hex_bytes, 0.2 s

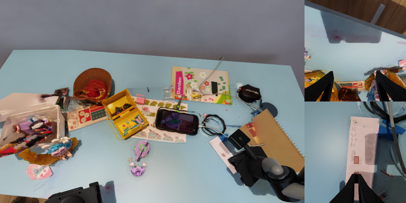R 270 574 103, -25 91 32, 81 2 59, 5. L -166 497 6, -9 94 33, -96 0 -27, 58. Camera 597, 1 87 49, 100 -1 0

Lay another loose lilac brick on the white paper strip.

7F57FD81D800800800FC2800800800800800800596
